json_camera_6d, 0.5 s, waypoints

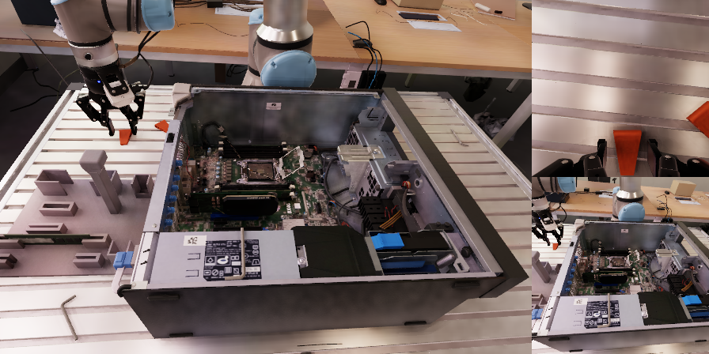R -342 -114 709, -7 68 73, 98 -8 17, 45. Camera 484, 7 -68 -73
{"arm": {"position": [-0.342, -0.114, 0.709], "rotation": [-0.177, -0.724, 0.666, 0.982, -0.083, 0.171], "gripper": 0.045}}

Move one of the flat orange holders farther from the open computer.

{"arm": {"position": [-0.341, -0.108, 0.715], "rotation": [-0.179, -0.725, 0.665, 0.982, -0.086, 0.170], "gripper": 0.044}}
